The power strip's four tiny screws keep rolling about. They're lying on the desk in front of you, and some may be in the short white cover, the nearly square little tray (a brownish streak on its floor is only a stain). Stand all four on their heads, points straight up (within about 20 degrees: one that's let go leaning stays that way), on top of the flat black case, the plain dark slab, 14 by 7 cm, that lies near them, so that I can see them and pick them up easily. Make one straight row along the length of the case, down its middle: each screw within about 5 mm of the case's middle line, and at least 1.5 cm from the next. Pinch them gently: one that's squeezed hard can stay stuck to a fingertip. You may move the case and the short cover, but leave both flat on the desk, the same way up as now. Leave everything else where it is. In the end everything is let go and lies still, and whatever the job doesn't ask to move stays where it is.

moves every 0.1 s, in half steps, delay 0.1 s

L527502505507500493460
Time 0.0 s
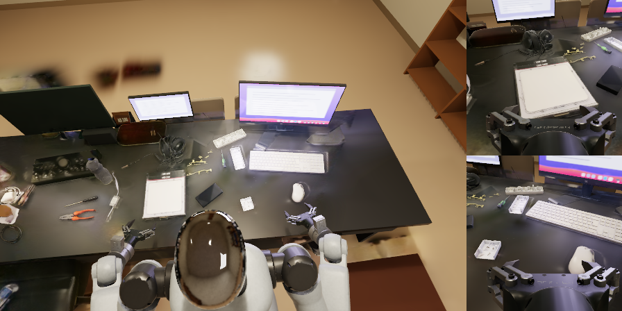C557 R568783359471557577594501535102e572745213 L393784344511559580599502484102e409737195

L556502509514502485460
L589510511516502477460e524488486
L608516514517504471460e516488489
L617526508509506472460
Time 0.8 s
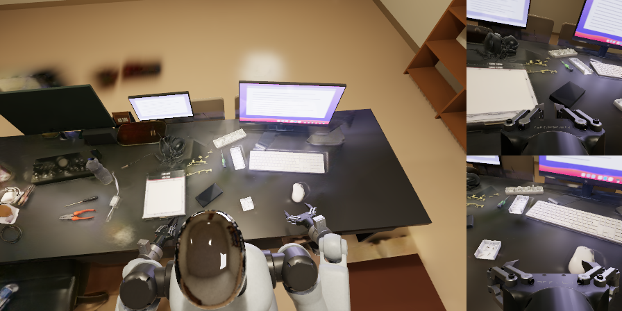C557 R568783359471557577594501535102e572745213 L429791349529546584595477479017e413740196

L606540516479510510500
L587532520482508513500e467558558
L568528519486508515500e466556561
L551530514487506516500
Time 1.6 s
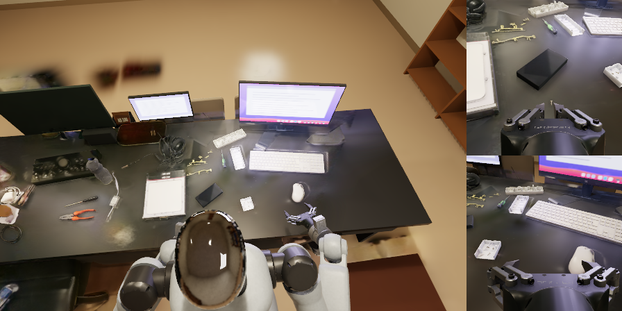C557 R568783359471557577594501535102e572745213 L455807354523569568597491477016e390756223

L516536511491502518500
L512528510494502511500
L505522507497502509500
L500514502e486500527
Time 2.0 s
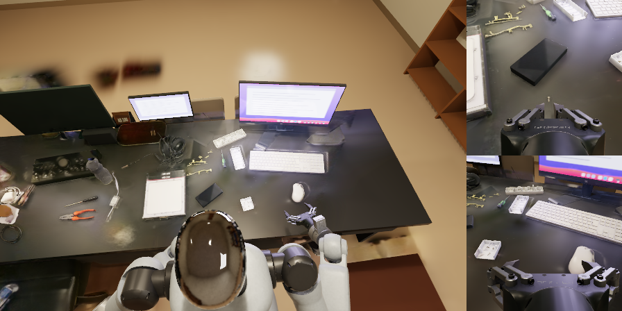C557 R568783359471557577594501535102e572745213 L458813356516575564597499477016e381760242

L500506500e488496514
hold
hold
hold
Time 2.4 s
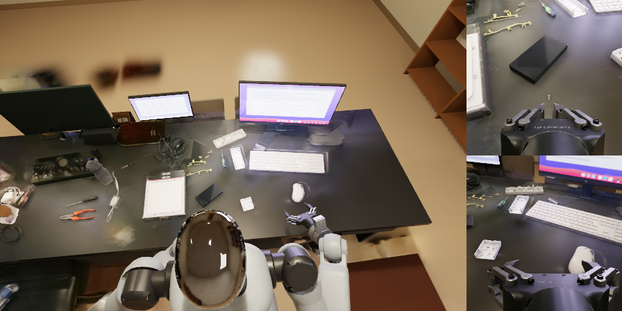C557 R568783359471557577594501535102e572745213 L458815356515575564597501476016e379760245

L502508514
L506516525
L507518527e486502547
L506518523498502500500e477496555
L502512522
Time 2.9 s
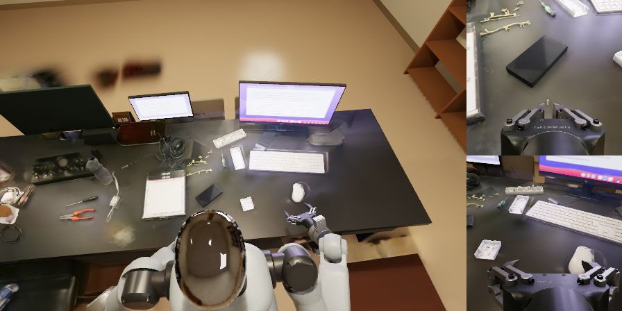C557 R568783359471557577594501535102e572745213 L459817360516575564597500476016e379761251

L503510516
L503510508e479488532
L502508502e470480538
L498508502
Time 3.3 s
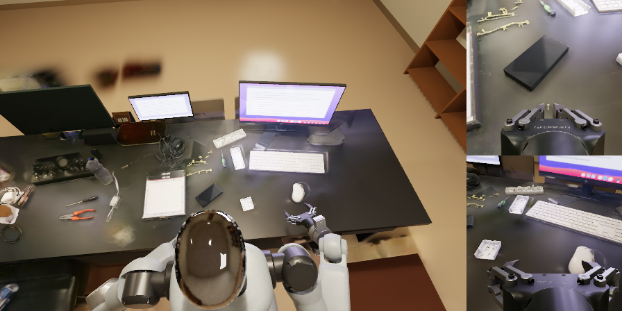C557 R568783359471557577594501535102e572745213 L460819363516576564597500476016e376760257

L500510500
L498510498e484488515
L497510496e484488515
L497508496
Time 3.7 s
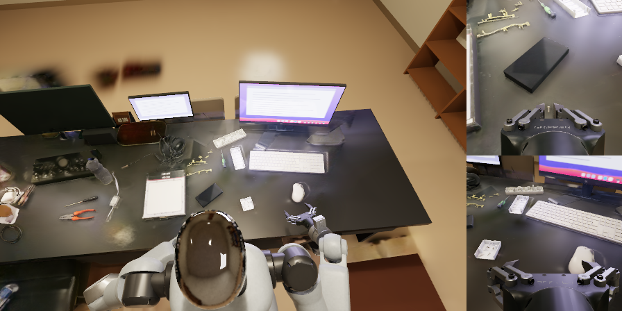C557 R568783359471557577594501535102e572745213 L460819364516575564597500476016e374758261

L497508496
L497508494
L497510494
L497508496
L497508496
L497504492498500500495
L496502490498500500495
L496502490500502500495e484484513
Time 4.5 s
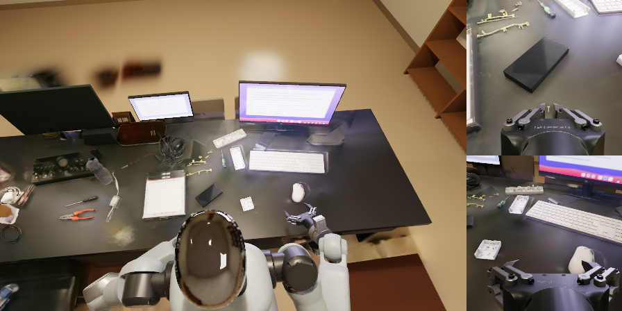C557 R568783359471557577594501535102e572745213 L460819363516575564597500476014e373758262

L497502494500502500495e486486515
L499502496498500502495
hold
hold
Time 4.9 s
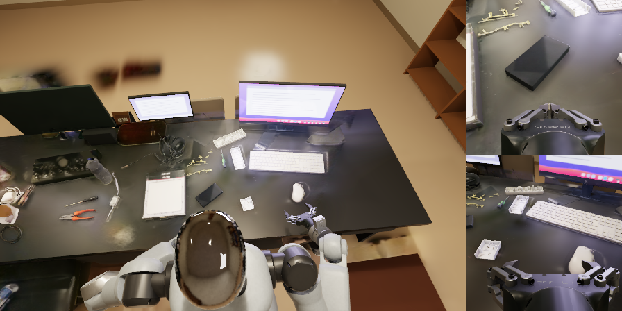C557 R568783359471557577594501535102e572745213 L459819363516575564597500476005e371756263

hold
hold
hold
L500486500511504502496
L500472500521506507500
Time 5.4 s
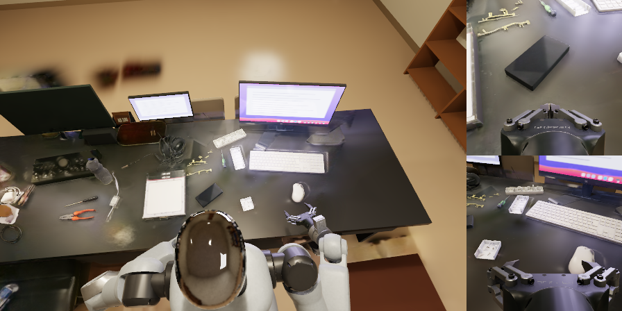C557 R568783359471557577594501535102e572745213 L459819363516574565597502475004e371756263

L502458502536510510500
L503450506547514512500e472468493
L500460502547520516500e471464495
L499466506548524520509
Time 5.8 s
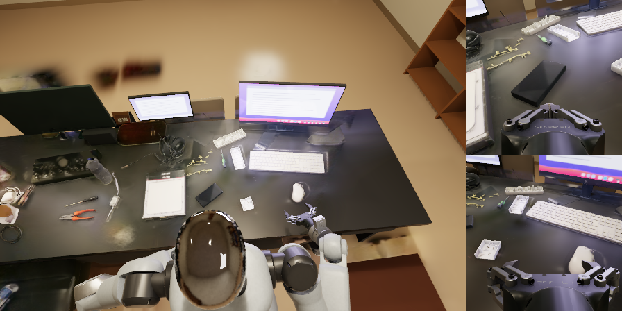C557 R568783359471557577594501535102e572745213 L459810365516554583593519469004e366751261

L495476507549526524500
L491480510549530526500
L489486516548532530500
L487488518546532535500e485480509
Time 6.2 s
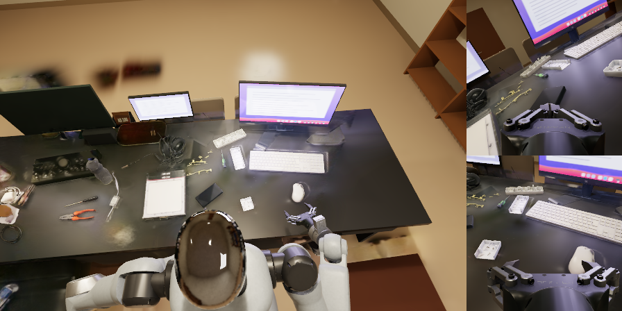C557 R568783359471557577594501535102e572745213 L459803366529525593580547463004e361744262

L489492518543534539500e486480511
L485494521542534542500
L484492525540534544500
L488496522536534547500
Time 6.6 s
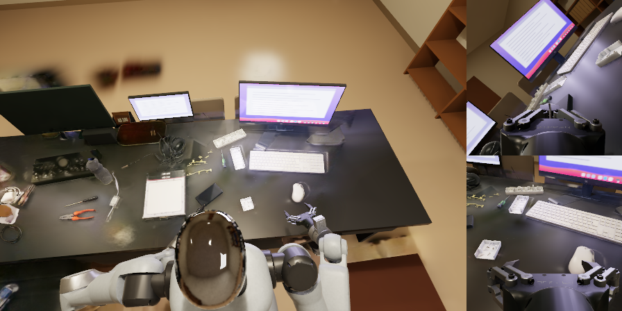C557 R568783359471557577594501535102e572745213 L458800369548506587551579466004e358739265

L490496522535532549500
L490496522533530551500
L489498520531528553500
L490498522530526556500
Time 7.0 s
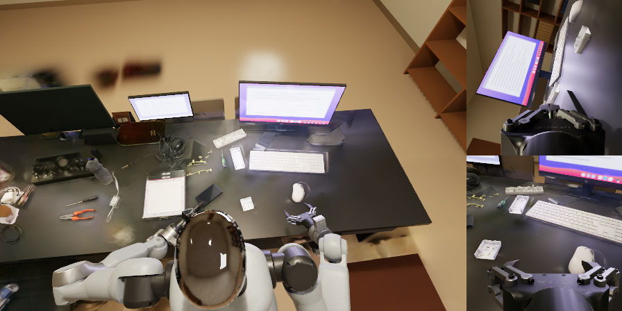C557 R568783359471557577594501535102e572745213 L457800372566508575510598481004e355733270

L493498519528524556500
L497494519530524556500e490474502
L501496516528522556500e492480499
L499496518528518558500
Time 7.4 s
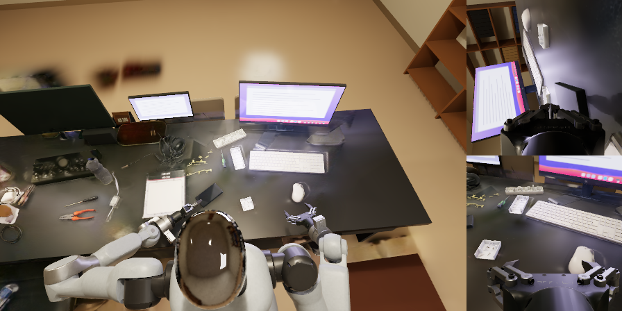C557 R568783359471557577594501535102e572745213 L454803376572525565465594503004e352726272

L503496516530516558500
L507496515530514558500
L508504511528512558500
L508502511530510558500
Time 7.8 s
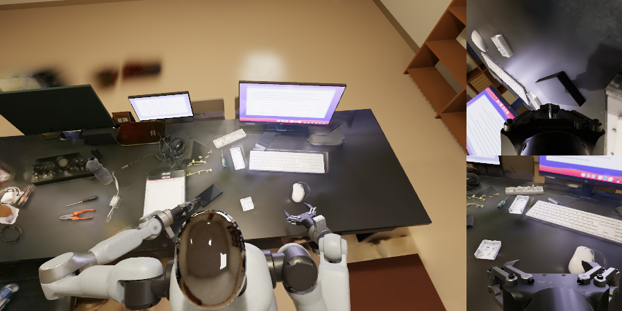C557 R568783359471557577594501535102e572745213 L452805379563543565429565526004e351723274

L511508506530508556500
L515512504529506554500
L514516502526504548500
L514518500525504540500e521548505
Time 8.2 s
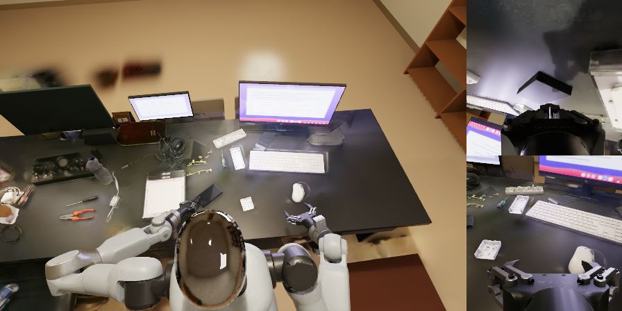C557 R568783359471557577594501535102e572745213 L451809382544551574410522539004e352727277

L512514498517504528500e518540499
L508514497509500517500
L501502504506500509500
L504502499
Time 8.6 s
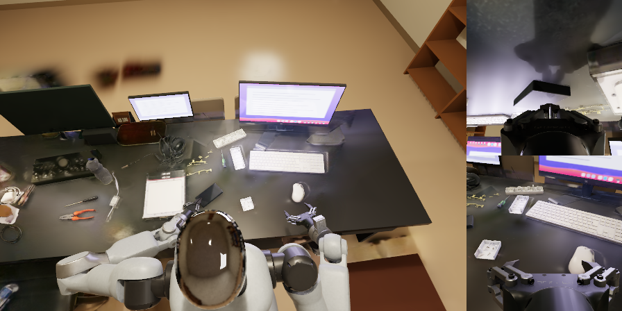C557 R568783359471557577594501535102e572745213 L452812382535550579409500541004e356734277

hold
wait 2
L502504502
L502510502
L502512502
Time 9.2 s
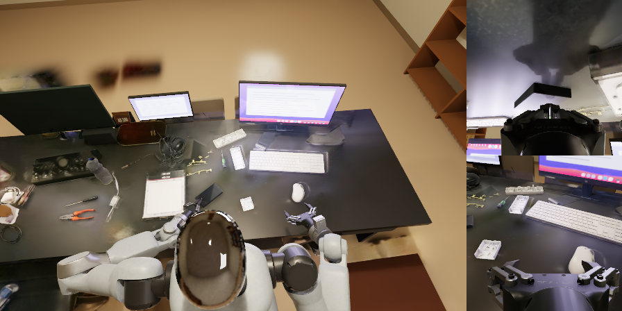C557 R568783359471557577594501535102e572745213 L453813381535550579409499541004e356734277

L504510499
L504506499
hold
hold
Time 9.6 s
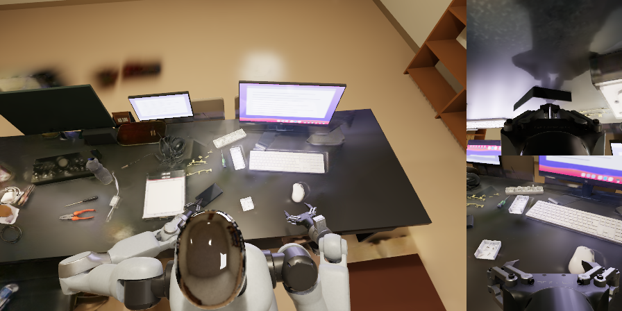C557 R568783359471557577594501535102e572745213 L453815382535550579409499541004e356735278

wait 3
L502500498500500500514
L500500498500500500512
L500500498500500500508
hold
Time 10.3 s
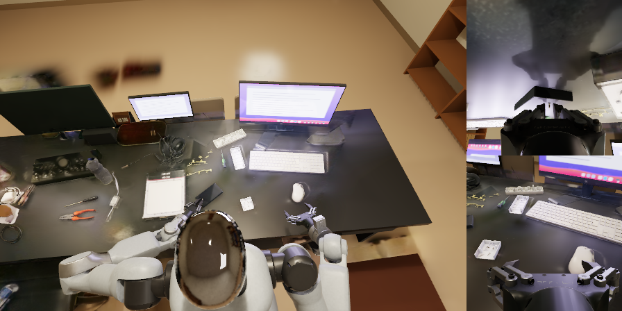C557 R568783359471557577594501535102e572745213 L453814382536550579409499542014e356735278

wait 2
L497488494
L494476491
L513460492498498500500
L530452495496496501500
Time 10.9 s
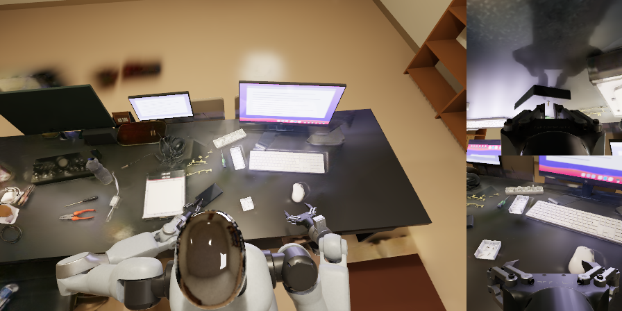C557 R568783359471557577594501535102e572745213 L452813380534552578409499541015e356735278

L576448491494496499500
L607452484492496501500
L628460476492498499500
L624474477492496499500
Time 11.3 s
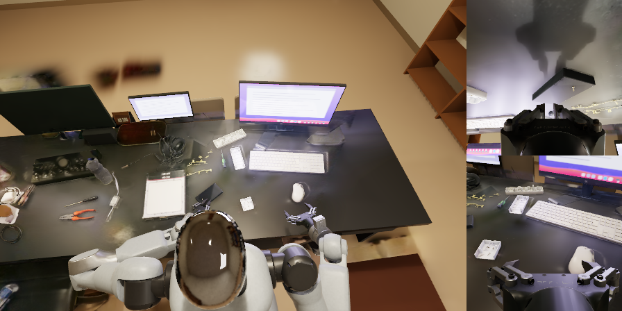C557 R568783359471557577594501535102e572745213 L467806377530557576407499537015e363744282

L624488475492496501500e610608528
L622494477492496501500e624602524
L616508480490494502500
L615514483490494504500
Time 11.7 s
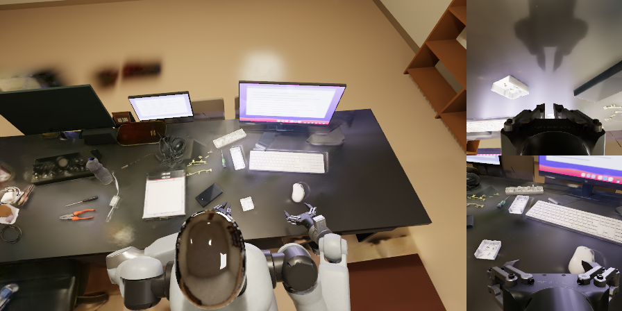C557 R568783359471557577594501535102e572745213 L492804371526563573406500534015e386764289

L603528485490494504500
L590536491490494504500
L553538501493496505500
L527534505494498503500
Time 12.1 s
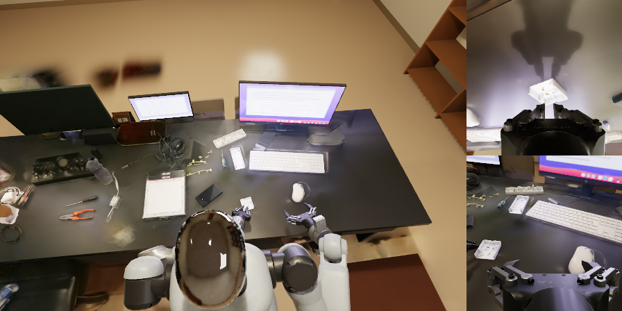C557 R568783359471557577594501535102e572745213 L512809368522568570405500530015e409775293

L505520507
L503504506
L501498506
L501498506
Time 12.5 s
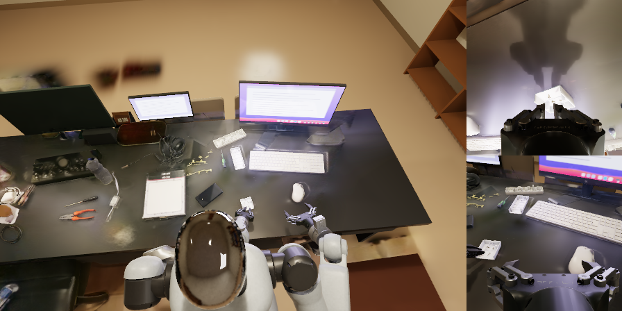C557 R568783359471557577594501535102e572745213 L514813368521570569405499530015e413776293

L501496504
L501496504
L501496504
L501498504
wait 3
L501510506500496500500
L502520512
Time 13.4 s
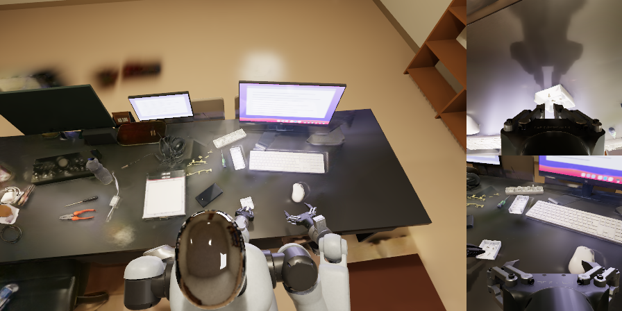C557 R568783359471557577594501535102e572745213 L515812369521569569404500529015e413776293

L502526514500496502500
L500526514500496502500
L501520508
L499516506500498500500
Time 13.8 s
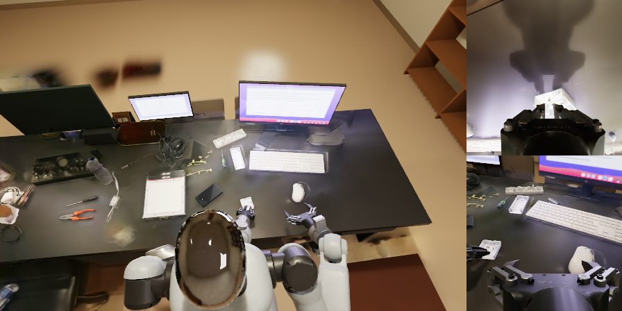C557 R568783359471557577594501535102e572745213 L515817372519569569404500526015e415776294

L500510502
L500508500
L500508498
L500508498
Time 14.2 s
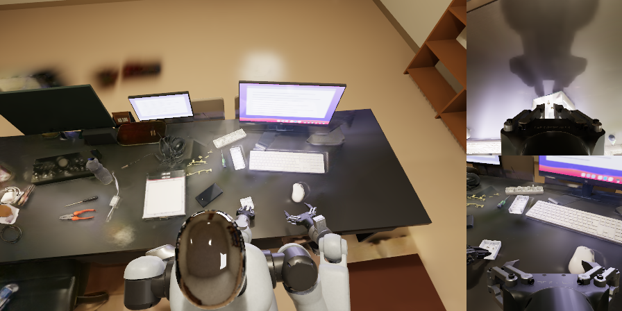C557 R568783359471557577594501535102e572745213 L515818373518569570403500526015e415776294

L500506498
L500504498
L500504498
L500504498
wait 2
L500502498500500502495
L500502498500500502495
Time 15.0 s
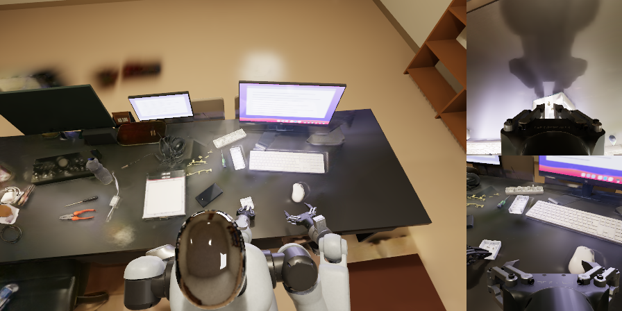C557 R568783359471557577594501535102e572745213 L515819373518569570403500526015e415776294

L500502498498500500495
L500502498498500500495
L500500498500500500495
hold
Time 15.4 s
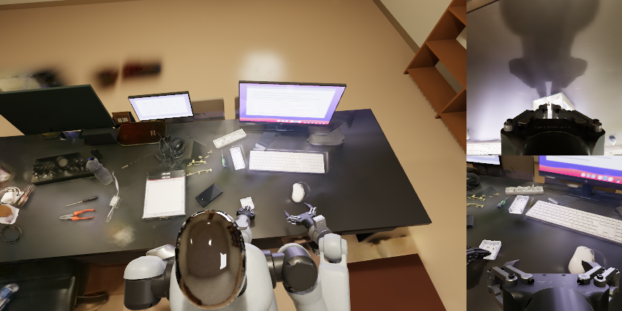C557 R568783359471557577594501535102e572745213 L515819373518569570403499525006e416776294

hold
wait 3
L500492500500500500496
L500484500
L500472502
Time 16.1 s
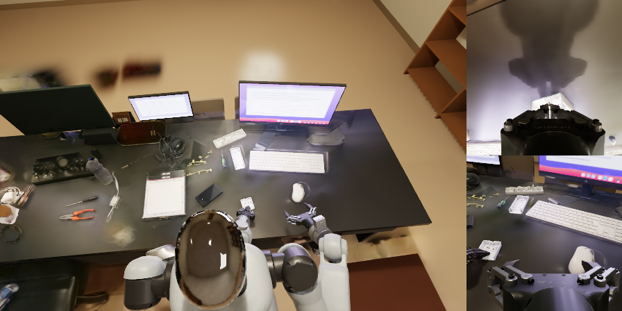C557 R568783359471557577594501535102e572745213 L515819372518570570403499526004e416776294

L501462504502500500509
L501456506498492486500
L499454508493486473500
L484452515487478458500
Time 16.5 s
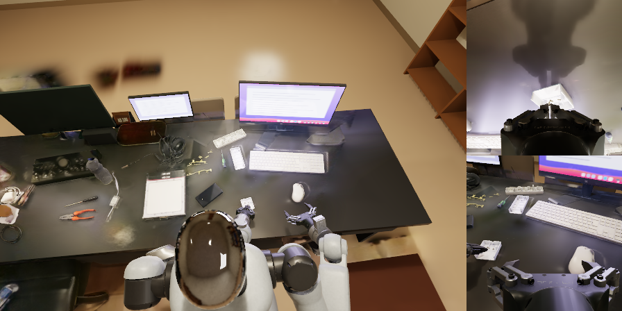C557 R568783359471557577594501535102e572745213 L515813372519570569403505522004e415777292

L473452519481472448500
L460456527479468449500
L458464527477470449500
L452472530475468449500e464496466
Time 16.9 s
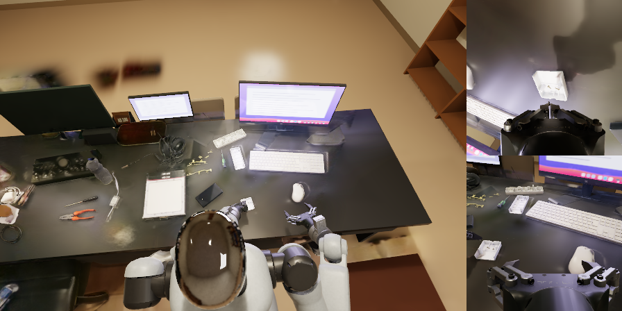C557 R568783359471557577594501535102e572745213 L510806375532572562409541499004e410777285

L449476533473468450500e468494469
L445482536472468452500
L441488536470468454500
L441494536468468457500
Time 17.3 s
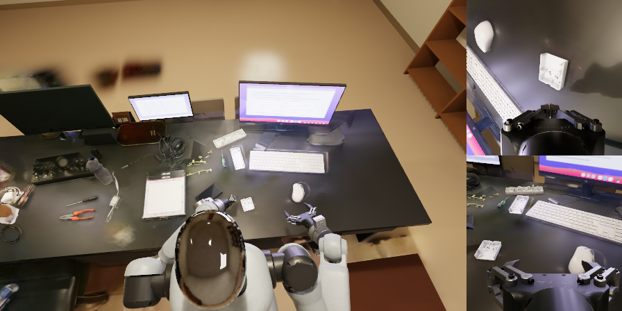C557 R568783359471557577594501535102e572745213 L502803379544571555429565472003e405777278

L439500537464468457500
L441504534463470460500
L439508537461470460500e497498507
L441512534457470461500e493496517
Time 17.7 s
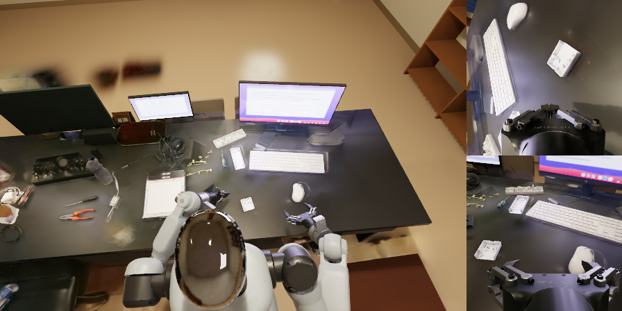C557 R568783359471557577594501535102e572745213 L490802385558568546466571438002e406777274

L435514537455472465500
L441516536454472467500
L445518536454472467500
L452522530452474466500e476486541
